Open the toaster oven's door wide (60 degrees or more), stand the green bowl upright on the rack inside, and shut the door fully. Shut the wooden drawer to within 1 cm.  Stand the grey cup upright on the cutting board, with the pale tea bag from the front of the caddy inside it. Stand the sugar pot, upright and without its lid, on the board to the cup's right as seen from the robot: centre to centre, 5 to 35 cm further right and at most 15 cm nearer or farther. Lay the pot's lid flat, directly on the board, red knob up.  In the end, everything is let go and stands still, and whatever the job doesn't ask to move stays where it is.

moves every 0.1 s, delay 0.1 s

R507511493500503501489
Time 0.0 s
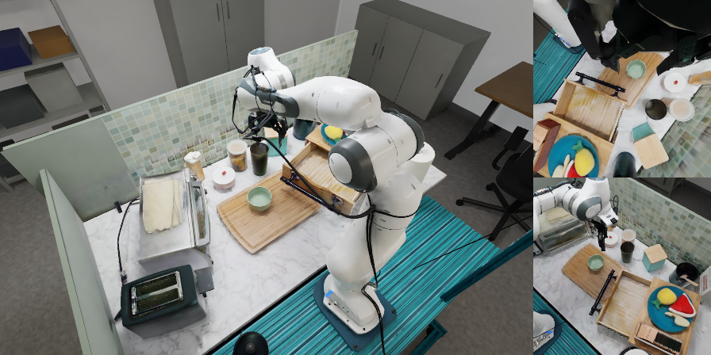C549 R508702463509600498594491468089e565609364

R515522486501505501489
R517525483501506502489
R522528477501508503500
R525527473502510503500
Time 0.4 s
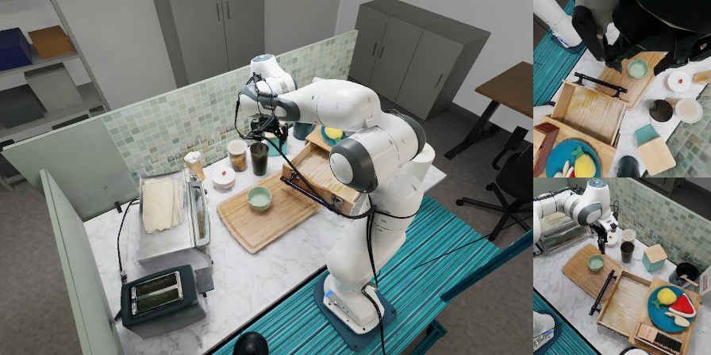C549 R511710461509600497593490466079e567609362

R527527470502511504500
R522520474502509504500
R522521473502509504500
R521522473502510505500
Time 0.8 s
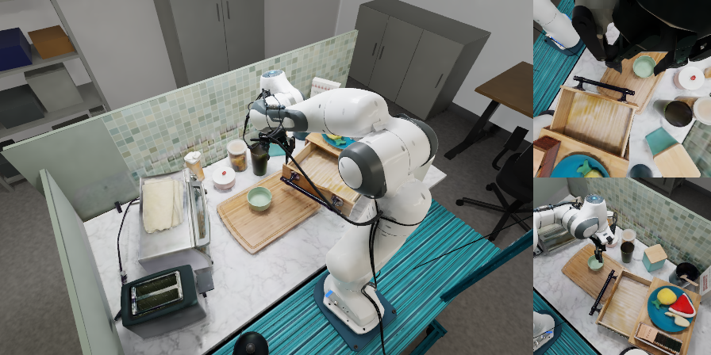C549 R518719455508600498591492459079e570608358

R523527471502511505500
R519521475502509505500
R520521474502510505500
R520522474502510505500
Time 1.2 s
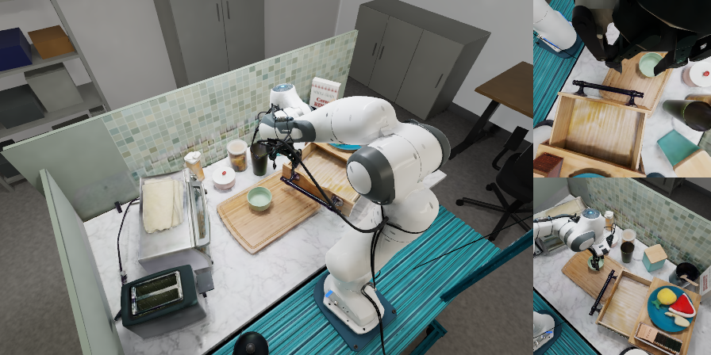C549 R524727450506600498588493453079e574607353

R522525472502511505500
R518520476502509504500
R518522477502509504500
R518524478502509504500
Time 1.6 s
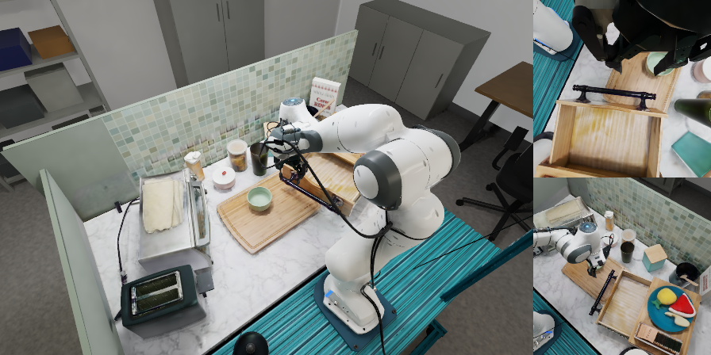C549 R530736443504600498584496446079e576607350

R521528477502510505500
R517520481502508504500
R516523485502507504500
R514526489502505503500
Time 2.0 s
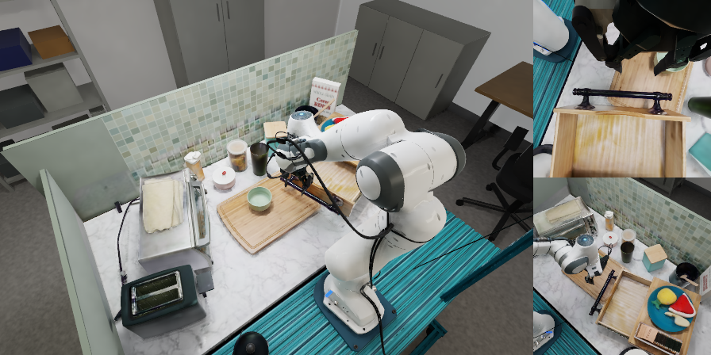C549 R536746439502600499581497441079e577607349

R514529491502505503500
R518534497501504503500
R521538504500503502500
R518532507
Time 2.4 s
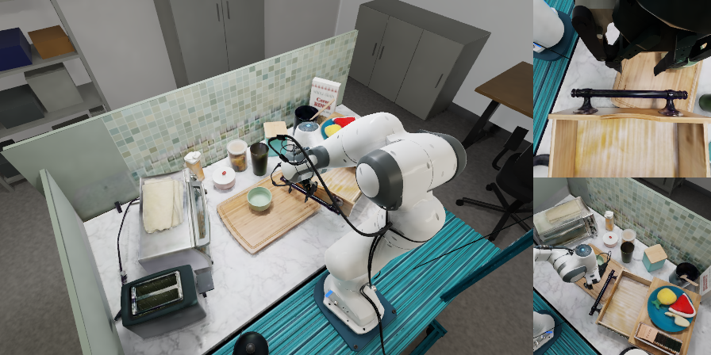C549 R540754437501600501579500438079e577607351

R520522517
R522513525
R526505535
R529500542
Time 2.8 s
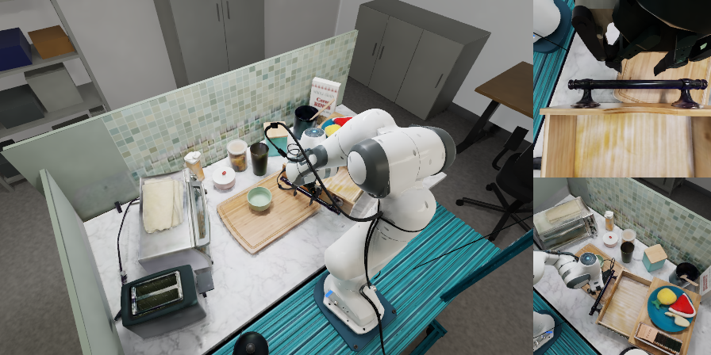C549 R547760441501600500578499438079e575608358

R522499535
R525499538
R526499540
R526498540
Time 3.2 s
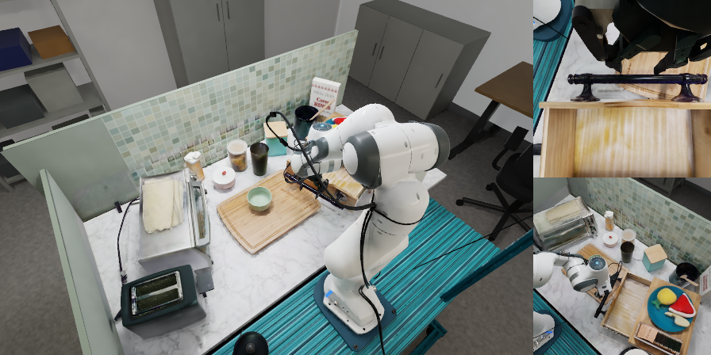C549 R554761449500600500578500438079e574609363

R529498544
R531498546
R529498544
R531498546
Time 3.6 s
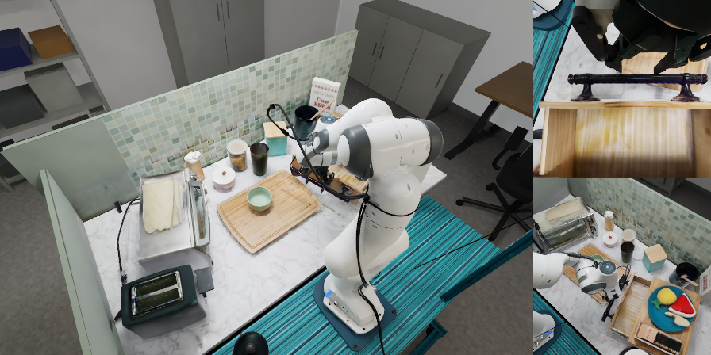C549 R562761459500600500578500438079e573610369

R531498547
R529498544
R527498543
R524498539
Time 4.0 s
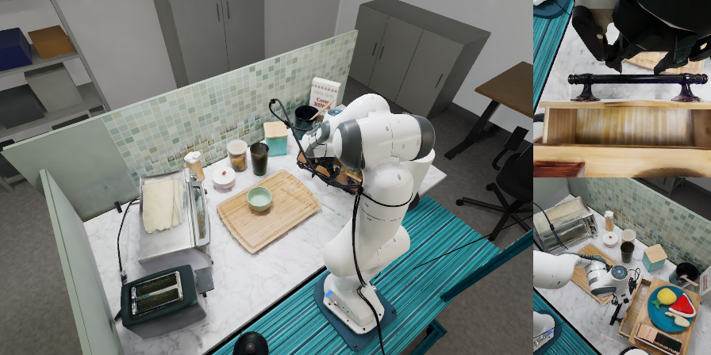C549 R570761469501600500578499438079e572613376

R521498535
R516498529
R514498526
R511498523
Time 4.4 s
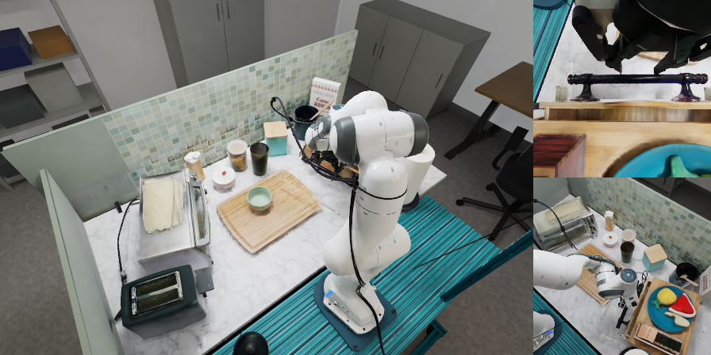C549 R575761476501600499578499437079e571615381

R510498521
R509498520
R509497519
R509497518
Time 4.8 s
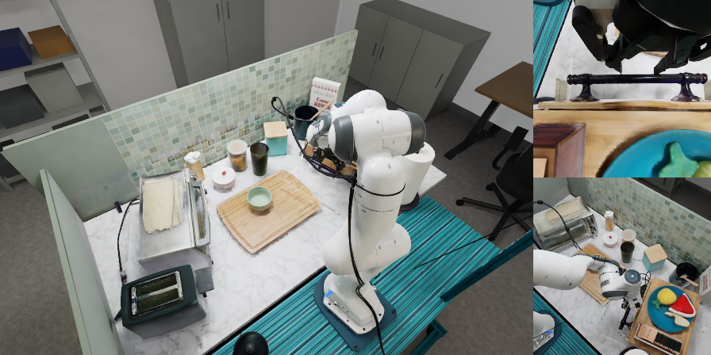C549 R577761478501600499578499437079e571616384

R509497518
R508497516
R506497514
R504497512
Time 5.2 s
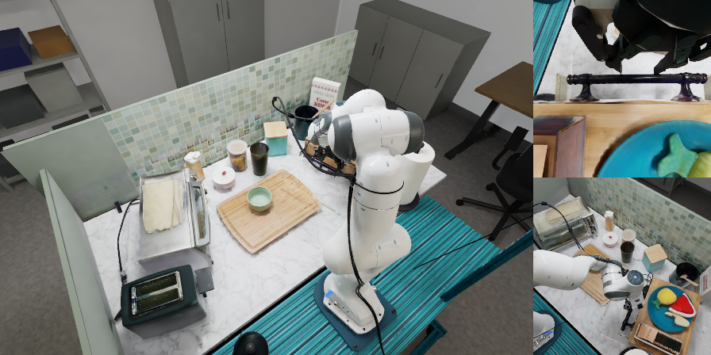C549 R579761481501600499578499437079e571617385

R503497511
R503497511
R504497510
R504498510
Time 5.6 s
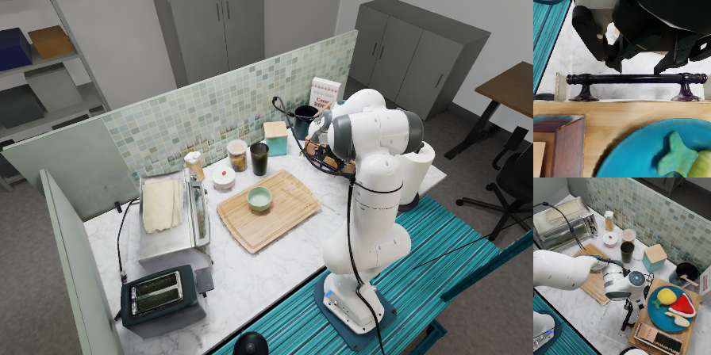C549 R578761481500600498578499437079e571617386

R504498510
R504498510
R504498510
R497489500
R490481490
R498460487500499502500
R506440483499500503500
R517424480497500504500
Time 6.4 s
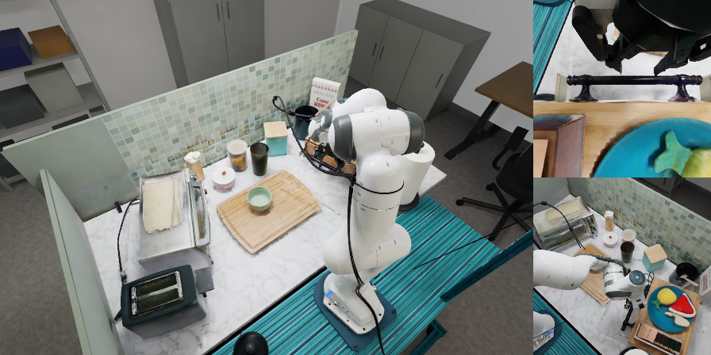C549 R578756480498600498578500437078e573616382

R526416480495499504500
R534419482494499504500
R540425485493499504500
R543444491493499503500
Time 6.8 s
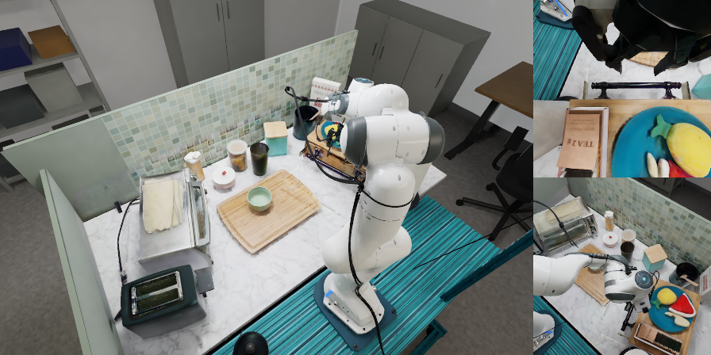C549 R586732478491599493577502437078e577612374

R544460497493499503500
R543473501492499503500
R530486503493499502500
R530495509493499503500
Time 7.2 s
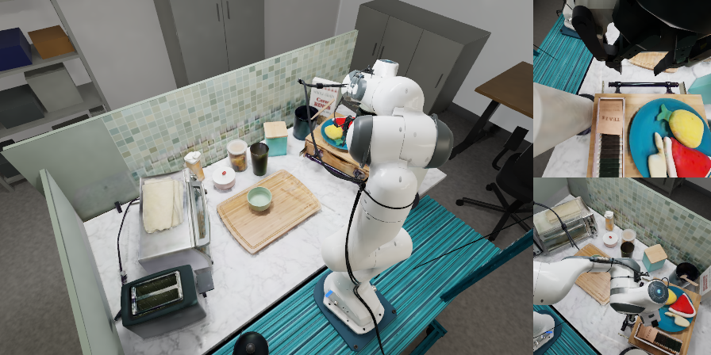C549 R600719477488599488578502437078e580612375

R531501513493500504500
R538502515492500505500
R532502513493500504500
R534502515493500504500
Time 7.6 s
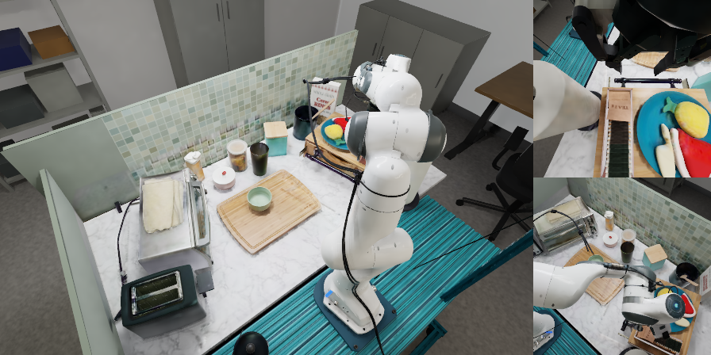C549 R610719480485597483578501438078e582617384

R535501516493500504500
R536500517493500504500
R532500515494501503500
R528503516495501503500
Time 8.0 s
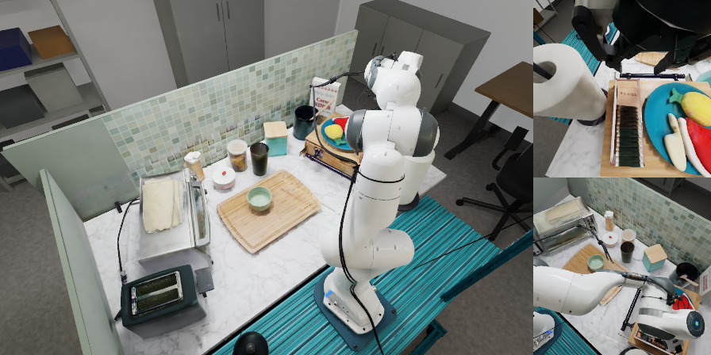C549 R620719484481596478579501438078e585624395

R522505516496501502500
R517504515497500501500
R514504514
R510502511
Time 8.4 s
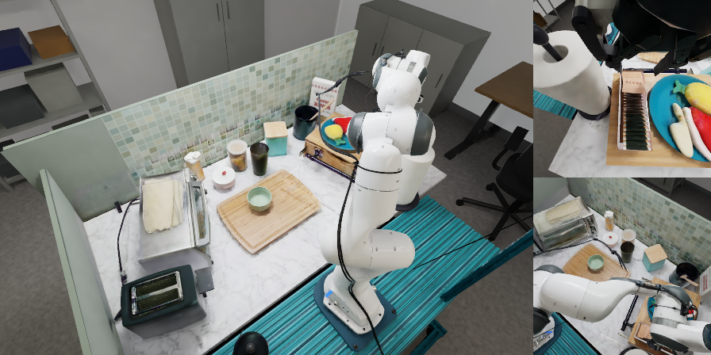C549 R626721488480595475579501438078e589631403

R508501509498501501500
R507500507
R507500507
R507501507498501502500
